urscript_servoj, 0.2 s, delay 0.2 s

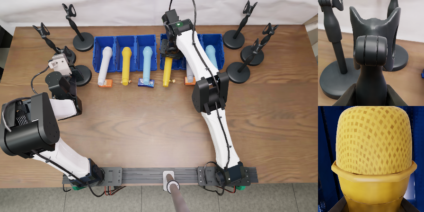R joints 20 156 152 -70 -3 28, 537 -48 64, 23 12 -96, -12 -98 -15, 36. L joints 17 112 39 59 2 1, 462 393 126, 93 27 -23, 27 -96 -1, 25. Camera 57 -4 791, 30 1 -95, 0 -100 -1
servoj([0.3483, 2.7266, 2.6488, -1.2252, -0.0452, 0.4884]) # right
rq_move(157) # right
servoj([0.3019, 1.9500, 0.6816, 1.0334, 0.0339, 0.0239]) # left
rq_move(187) # left

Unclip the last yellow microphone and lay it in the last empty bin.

servoj([0.3559, 2.6660, 2.6299, -1.2261, -0.0235, 0.4883]) # right
rq_move(126) # right
servoj([0.3030, 1.8899, 0.6484, 1.0101, 0.0333, 0.0237]) # left
rq_move(55) # left
